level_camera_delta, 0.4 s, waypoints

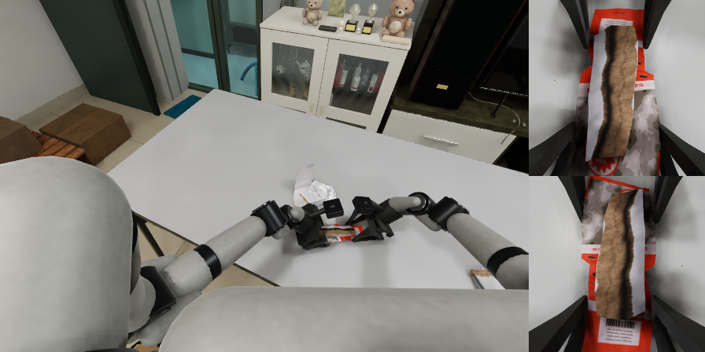R 252 654 390, -66 74 -8, -12 0 99, 50. L 164 654 381, 66 75 8, 11 1 -99, 63. Base. Camera 667, 0 73 68, 100 0 0

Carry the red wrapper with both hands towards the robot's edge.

R500390501500500500494 L502390500500500499494 B500500500
